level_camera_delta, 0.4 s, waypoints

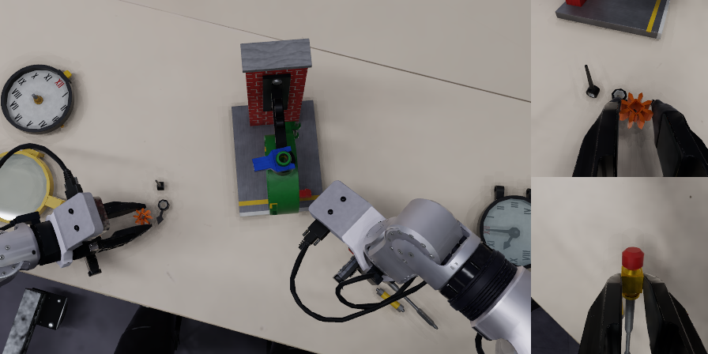R 123 792 65, -5 100 3, 70 1 71, 15. L -160 809 116, 82 47 32, 37 -1 -93, 22. Camera 848, 0 98 20, 100 0 0

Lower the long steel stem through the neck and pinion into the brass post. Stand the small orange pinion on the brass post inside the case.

R500499500500500500485 L499498501500499499478
